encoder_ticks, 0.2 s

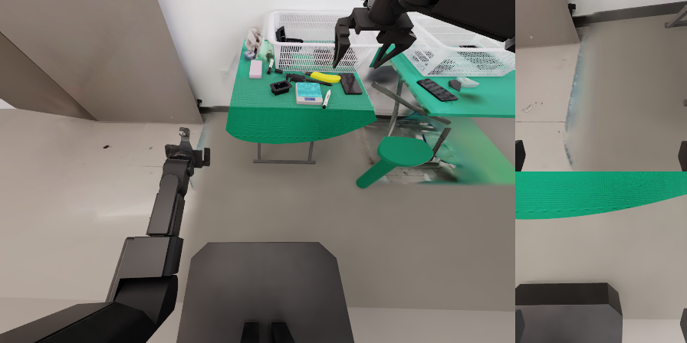R joints -90 37 85 -88 -84 -51 89, 647 -216 245, 14 0 -99, -1 -100 0, 99. L joints 6 -9 1 87 -1 -1 -35, 607 276 -49, 84 10 -54, 1 -99 -17, 99. Torso joints 200. Base. Camera 218 27 460, 50 0 -87, 0 -100 0
1027,2468,3014,1048,1096,1465,3065,99,2112,1951,2056,3036,2036,2037,1644,99,200,0,0,2048

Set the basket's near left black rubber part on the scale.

1027,2468,3014,1048,1096,1465,3065,99,2112,1951,2056,3036,2036,2037,1644,99,200,10,1,2048
